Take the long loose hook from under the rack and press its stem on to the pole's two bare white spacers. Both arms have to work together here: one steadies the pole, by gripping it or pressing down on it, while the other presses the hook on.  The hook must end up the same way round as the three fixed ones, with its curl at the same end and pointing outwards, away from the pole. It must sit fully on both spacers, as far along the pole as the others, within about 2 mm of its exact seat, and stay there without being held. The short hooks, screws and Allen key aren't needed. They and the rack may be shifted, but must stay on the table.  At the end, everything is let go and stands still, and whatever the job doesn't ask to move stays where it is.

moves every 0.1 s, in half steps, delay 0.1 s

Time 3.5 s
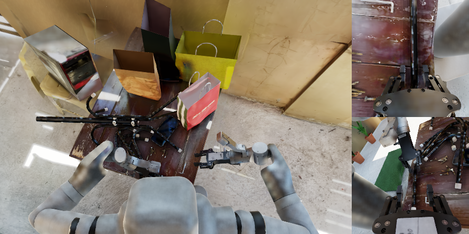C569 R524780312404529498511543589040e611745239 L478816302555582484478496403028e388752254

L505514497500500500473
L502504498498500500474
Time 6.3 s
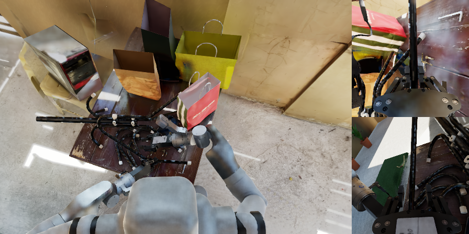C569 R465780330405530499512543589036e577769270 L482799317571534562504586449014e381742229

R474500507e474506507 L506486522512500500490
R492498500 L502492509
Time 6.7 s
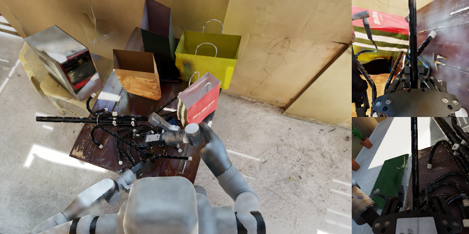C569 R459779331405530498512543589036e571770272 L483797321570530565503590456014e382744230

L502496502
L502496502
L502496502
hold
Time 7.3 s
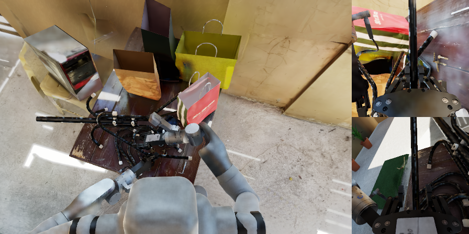C569 R459779332405530499512543589036e572770272 L483797321570529565503590456014e382744230

R484506501502500500495
R465512501502502500495
R457514499502502500492
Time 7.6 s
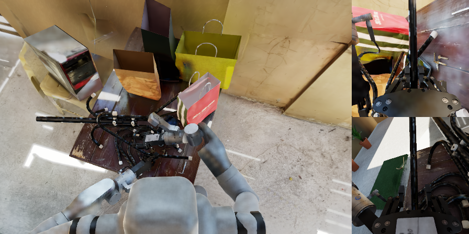C569 R456781332405530500513542590032e570770272 L483797321570529565503590456014e383745230

R457512499502500500495
R465510499500500500493
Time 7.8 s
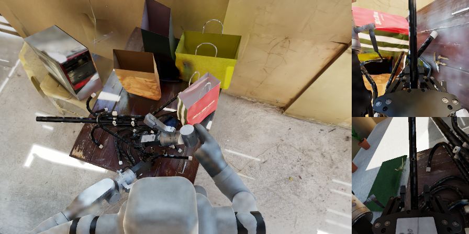C569 R452782332405530500513542590027e567771272 L483797321570529565503590456014e383745230

R472506498500500500495
R484504499500500500474
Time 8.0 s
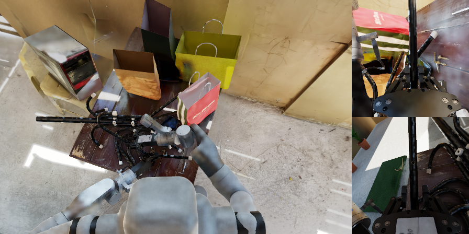C569 R450783332405530501514542590023e565771273 L483797321570529565503590456014e383745230

R494500501500500500476
R498498502500500500487
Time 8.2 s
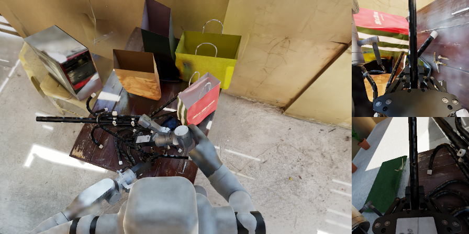C569 R449783332405530500513542590014e564771273 L483797321570529565503590456014e383745230

R498500502500500500487
R498500500500500500487
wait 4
L500500500500500500519
L500500500500500500519
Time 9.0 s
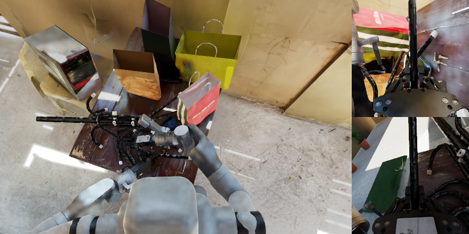C569 R449783332405530500514542590014e564771273 L483797321570529565503590456016e383745230

L500500500500500500515
hold
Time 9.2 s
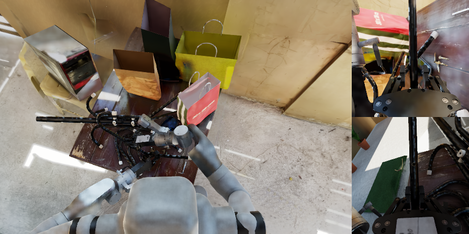C569 R448783332405530500514542590014e564771273 L483797321570529565503590456031e383745230

hold
hold
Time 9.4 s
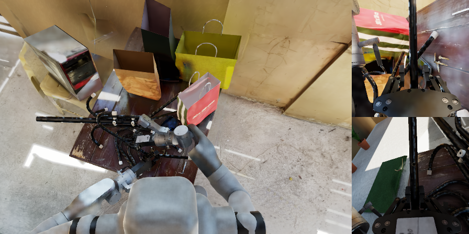C569 R448783332405530500514542590014e564771273 L483797321570529565503590456031e382744230

hold
L479494485502498500509
L459486469502498500509
L416490472505492505509
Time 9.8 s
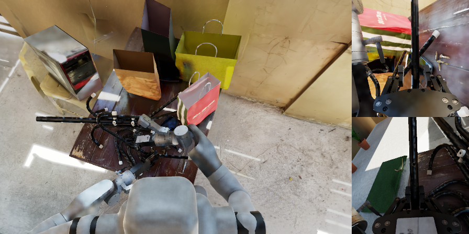C569 R448783332405530500514542590014e564771273 L480795319570527566505590458039e379739229

L384490488509486508500
R499498504509500496490 L368496495510482510506
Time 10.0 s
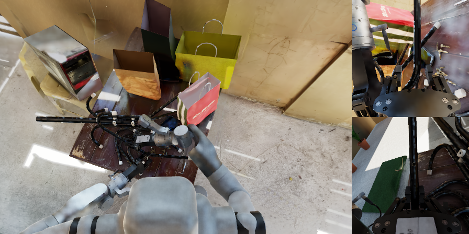C569 R448783332405530500514542590014e564771273 L468793318565526571506592461043e375730229

R499498506516500491490 L366494497514482509500
R496494511526500483490 L364500507512482511506
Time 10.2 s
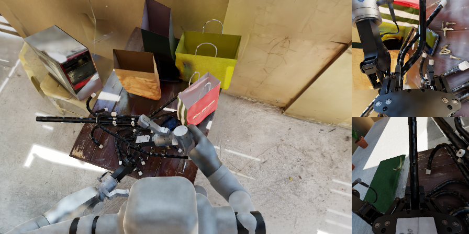C569 R448784332406533502515537592014e564771274 L455791318559522577507594468046e371720231

R493494515533500476490 L364504517512482511500
R491488514538500475490 L369504532512482511500e492464517
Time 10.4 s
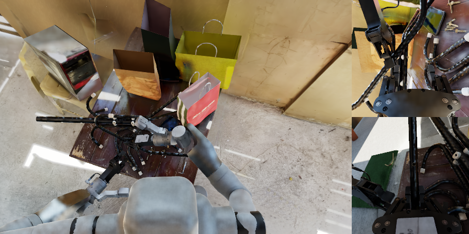C569 R448784334408539506517528594014e565770275 L444791320555520581507596471048e370715234

R491490514538500475490 L371508543510482510500
R489490514538500475490 L376506556513484509500
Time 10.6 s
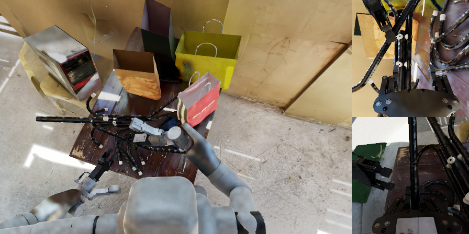C569 R447783336413548513520509598014e565768279 L428791324547518587505597477050e369712235

R491490514540500476490 L380508565513484507500
R489488514540498476490 L380504577515482505500
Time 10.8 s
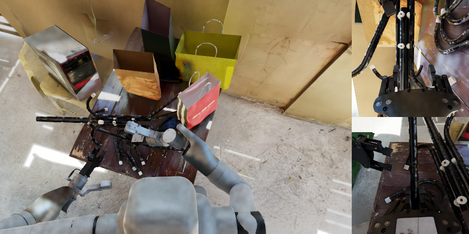C569 R447783338418553521521493598014e565767282 L416792330542515589504598481050e370715233

R489490514540498474490 L380504579515482507500
R489488516540500474490 L390502579513482507500
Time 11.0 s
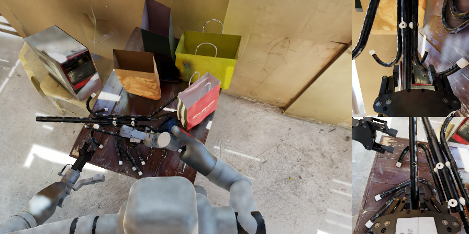C569 R446783339422557527519482596014e564765285 L407793336538513592504599485050e371719231

R487488514538500475490 L402500580511484504500
R487488514538498475490 L442498572510490502500
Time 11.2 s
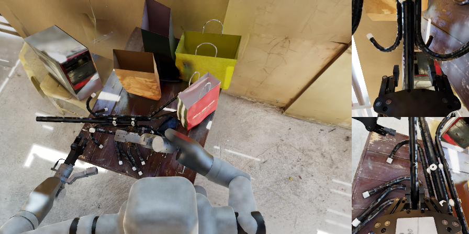C569 R445782341429560537517463591014e563763289 L394794345532510594502599489050e374727231

R489488514540498474490 L476498565506494501500
R489488514540500474490 L497498536
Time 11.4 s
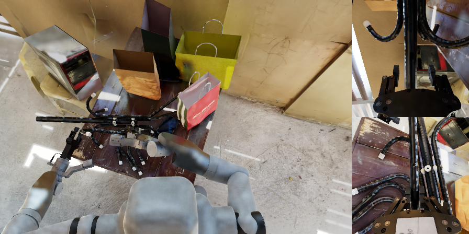C569 R445782343435561546512449585014e561760293 L392794352530508595502600491050e375732232

R487488514540500476490 L497494514
R490506527533498480490
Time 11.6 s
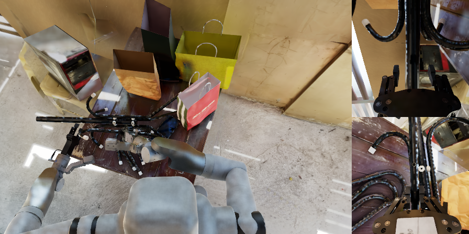C569 R444780344441559555507437577014e558758296 L392793353529507595502600492050e376734232

R494524540526500483490
R501532545515502489490e486502499
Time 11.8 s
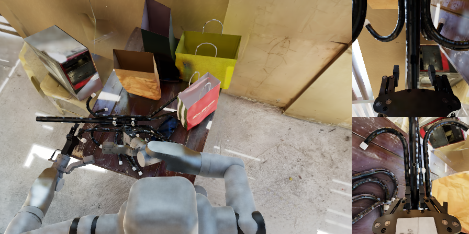C569 R443783348445558560503429571014e557756298 L392793353529507595502600492050e376734232

R498530538505500495490
R503520525
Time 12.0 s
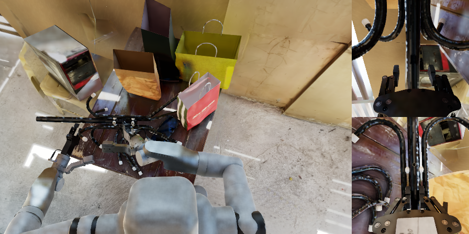C569 R443786352445558561501428569014e556757298 L392794353529507595502600492050e376734232

R501504513
R499496504
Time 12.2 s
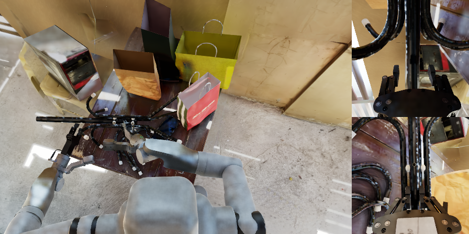C569 R443787353446558561501428569014e556757298 L392794353529507595502600492050e376734232

R499496504
R499496504
R501496504
R501498504
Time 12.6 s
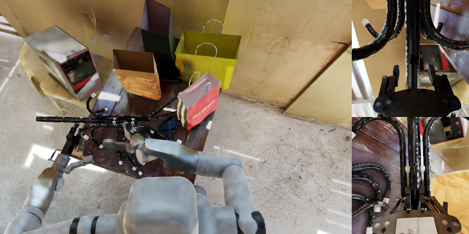C569 R443787353446558561501428569014e555757298 L392794353529507595502600492050e376734232

hold
hold
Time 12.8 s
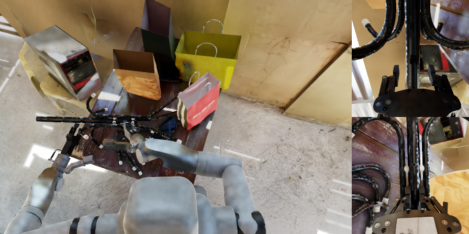C569 R443787353446558561501428569014e555757298 L392794353529507595502600492050e376734232

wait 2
R500502502 L506502520
R501504506 L511504537
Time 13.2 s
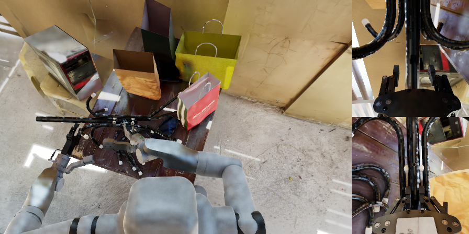C569 R443787353446557561501428569014e555757298 L392794355529508595502600491050e376735233

R501506506 L514500542500500500492
R501506506 L511500537500500500492
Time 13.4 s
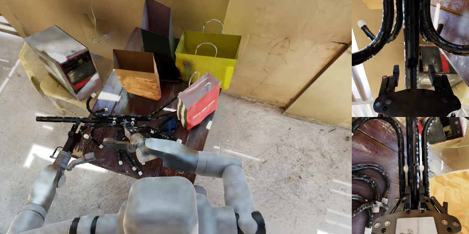C569 R443787354446557561501427569014e555757298 L393795359529508595502600491047e378738235

R499508506 L510498533502500500491
R499506506 L508500528502500498495
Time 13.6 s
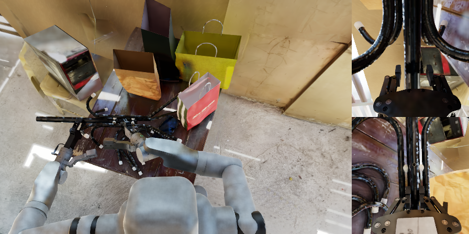C569 R443788355446557561501427569014e555757298 L394795362529508595501600491041e379740236

R499504504 L507500518500500498460
L503500507500500500461
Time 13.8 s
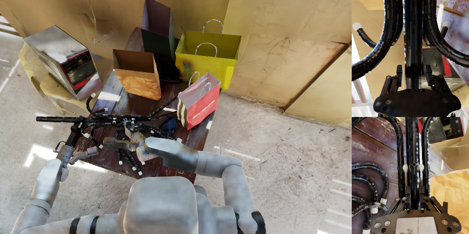C569 R443789355446557561501427569014e555757298 L395795364529507595502600492028e379742237

L500500500500500502473
L500500498500500500473
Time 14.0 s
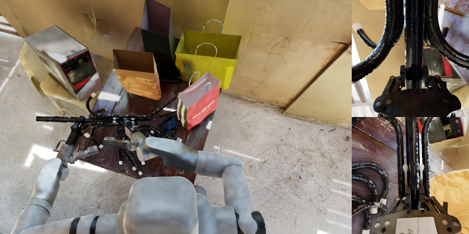C569 R443789355446557561501428569014e555757298 L395795364529507595502600492028e379742237

L500500498500500500473
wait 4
R500502502502498500490
R501506504504498501490
R505510507
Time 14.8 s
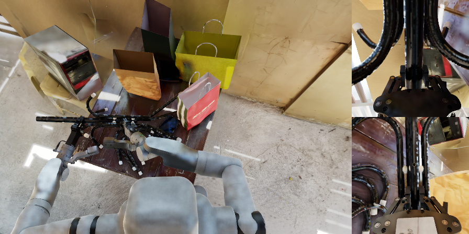C569 R443789356445556562501427568014e555757297 L395795364529507595502600492028e379742237

R503510505
R503508505
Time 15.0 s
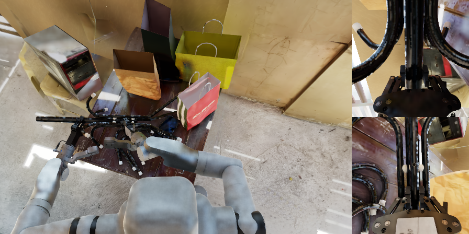C569 R443789356445556562501427568014e556757297 L395795364529508595502600492028e379742237

R503506505
R507506506
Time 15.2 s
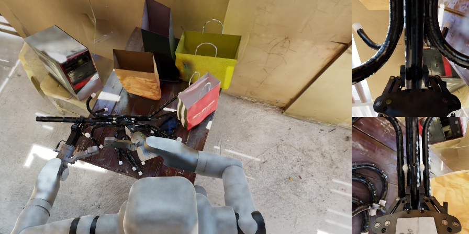C569 R443790356445556562501427568014e556757297 L395795364529508595502600492028e379742237

R511508504500502498490
R507508506
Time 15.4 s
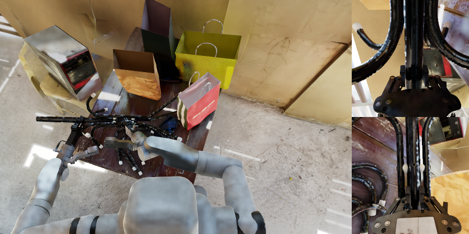C569 R443790357445556562501426568014e556757297 L395795364529507595502600492028e379742237

R503508505
R507510506501502496490
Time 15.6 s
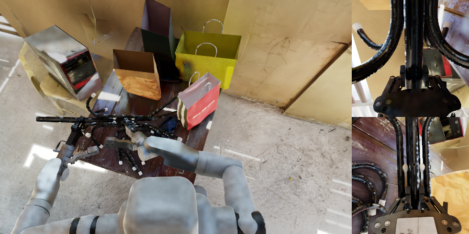C569 R443790357445556562501426568014e556757297 L395795364529508595502600492028e379742237

R513510505
R509510504
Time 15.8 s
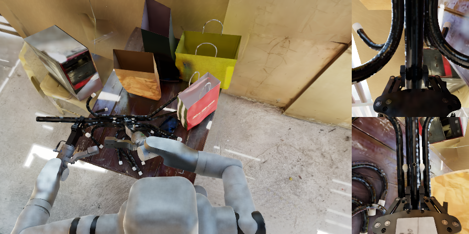C569 R443790357445556562501426567014e556757297 L395795364529508595502600491028e379742237

R505512505
R509512506
R511510504500500500490
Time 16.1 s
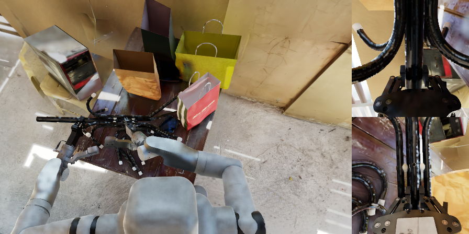C569 R444791357446556562501426567014e556757297 L395795364530508595502600491028e379742237

R507508504
R505508503500500500490
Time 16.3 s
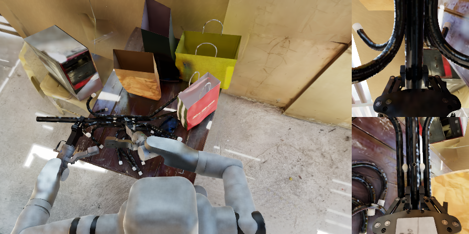C569 R444791357445556562501426567014e556758297 L395795364530508595502600491028e379742237

R504506503
R502504502
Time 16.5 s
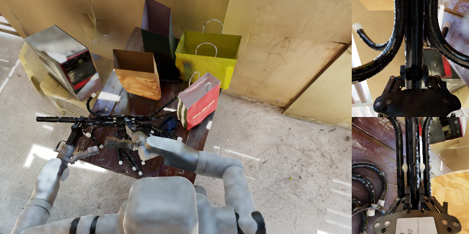C569 R444791357444555562501426567014e556758297 L395795364529508595502600491028e379742237

R502504500
R504504501
R504504501
R504504501
R504504501
R504504501
R502504500
R502504500
R502504500
R502502500
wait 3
R502502500498500500514
R502502500498500500514
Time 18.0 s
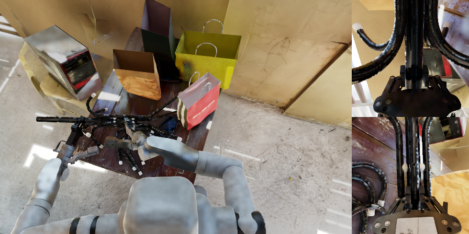C569 R444791358445556562501426567015e556758297 L395795364529508595502600492028e379742237

R500502500500500500511
R494494499
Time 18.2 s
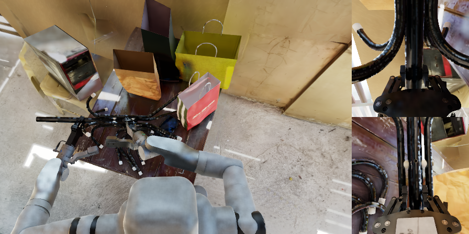C569 R445792358446557562501426568026e556758297 L395795364529507595502600492028e379742237

R494494499
R495496497
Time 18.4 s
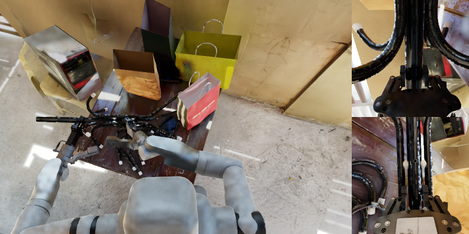C569 R444792358446556562501426568026e556758297 L395795364529507595502600492028e379742237

R496496499
R509486487500500500508 L502502500500500500515
